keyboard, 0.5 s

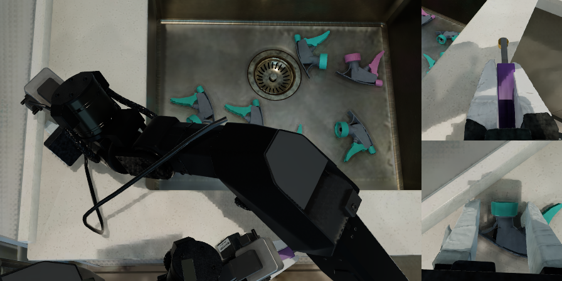R -177 820 255, -54 71 44, 62 -1 78, 45. L 144 788 46, 85 37 38, 43 -8 -90, 16. Camera 1063, 5 97 25, 100 -5 0

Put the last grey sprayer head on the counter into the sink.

R> a3 f7 w2 x30 L> x16
